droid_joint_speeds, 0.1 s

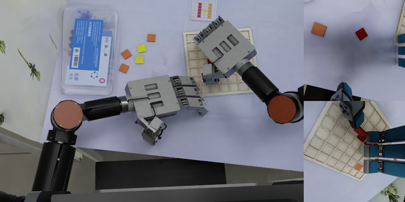R joints -30 79 130 84 -42 -73 -62, 456 -162 36, 4 -30 -95, -100 1 -5, 11, tips -99 -69 134, -90 -97 126, -59 -103 113, -34 -118 109. L joints -83 -111 -76 94 -49 -66 -103, 271 -3 33, -12 15 -98, 70 -69 -19, 142, tips -105 37 147, -155 202 129, -125 219 128, -94 234 127. Camera 85 36 907, 28 -1 -96, -4 -100 0

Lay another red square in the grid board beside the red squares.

[0.00, -0.03, -0.01, 0.02, -0.02, 0.00, 0.01, 0.92, 0.000, 0.000, 0.000, 0.000, 0.000, 0.000, 0.000, 0.000, 0.000, 0.000, 0.000, 0.000, 0.00, 0.00, 0.00, 0.00, 0.00, 0.00, 0.00, 0.02, 0.000, 0.000, 0.000, 0.000, 0.000, 0.000, 0.000, 0.000, 0.000, 0.000, 0.000, 0.000]
